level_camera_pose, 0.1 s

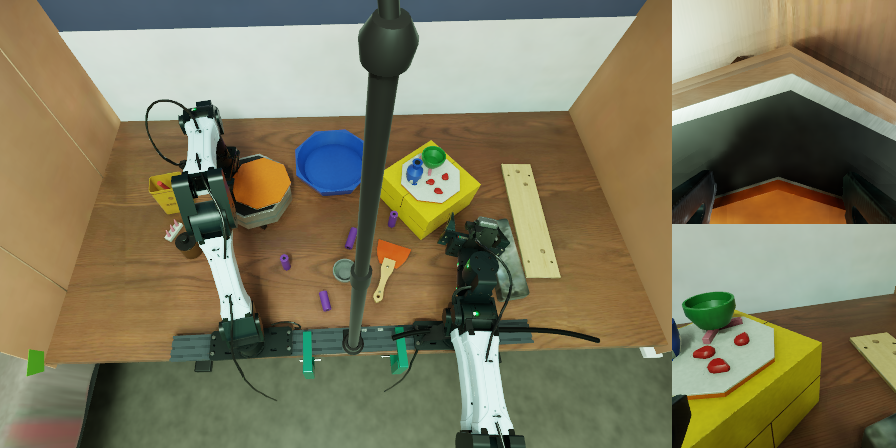R 327 813 438, 18 13 97, 98 8 -19, 99. L -302 883 612, 4 100 1, 5 -1 100, 62. Camera 992, 0 88 47, 100 0 0
R582703360518513597598508481099 L425721403504600501505499600062

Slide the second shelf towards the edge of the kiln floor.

L431721401514599499505500600062
